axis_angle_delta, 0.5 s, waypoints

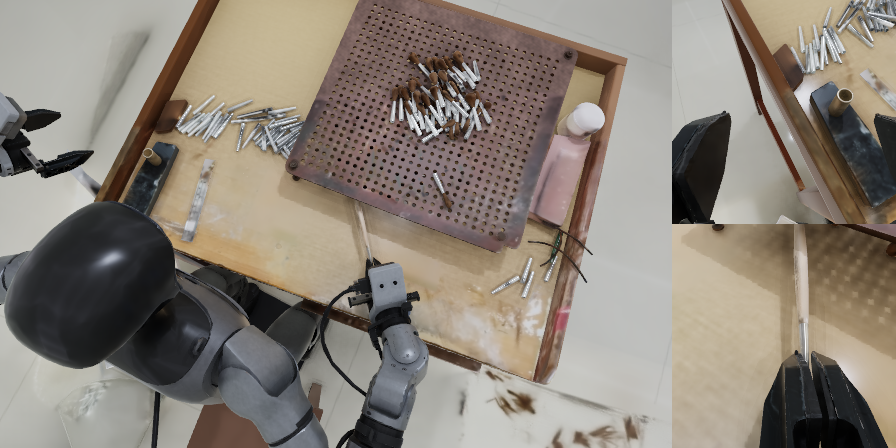R 203 -213 37, 65 55 -53, 64 -77 -1, 4. L 162 285 139, 77 -29 -57, -34 -94 1, 80. Camera 87 -193 749, 21 9 -97, 44 -90 1

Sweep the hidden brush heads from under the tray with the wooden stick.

right position: 5.5 4.3 -0.3; rotation: -0.09 0.11 -0.99 5.8; gripper: 0.0
left position: 0.0 0.0 0.0
